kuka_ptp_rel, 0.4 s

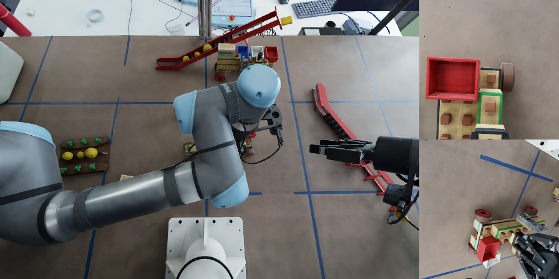R joints 24 -111 127 -19 94 -112, 308 -300 258, 35 63 -69, -32 77 55, 72. L joints -23 -153 -79 -82 -105 9, 373 -101 128, 0 0 -100, -99 -10 0, 31. Camera 184 -5 699, 32 -2 -95, -3 -100 1

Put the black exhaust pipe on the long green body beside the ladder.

R: GRIP(71.3)
L: PTP_REL {A1 0.04, A2 -0.01, A3 0.13, A4 -0.12, A5 0.03, A6 -0.03}
L: GRIP(0.1)
